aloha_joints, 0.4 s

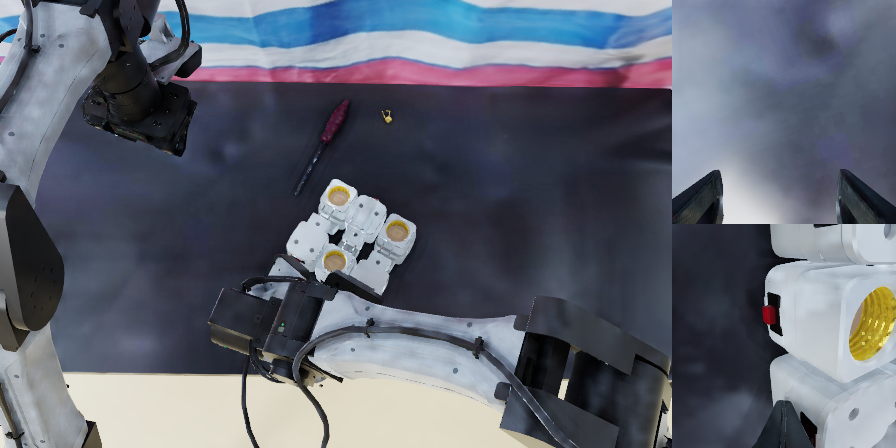R joints 71 119 83 -57 31 13, 204 10 33, 47 -22 -86, 73 -46 51, 0. L joints -9 118 105 -78 0 11, 386 246 115, -1 0 -100, -35 -94 1, 57. Camera -7 13 855, 36 2 -93, 1 -100 -2
[-0.161, 2.058, 1.836, -1.364, 0.007, 0.196, 0.58, 1.232, 2.084, 1.454, -1.002, 0.536, 0.221, 0.00]

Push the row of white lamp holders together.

[-0.161, 2.058, 1.836, -1.364, 0.007, 0.196, 0.58, 1.216, 2.124, 1.461, -0.995, 0.533, 0.190, 0.00]
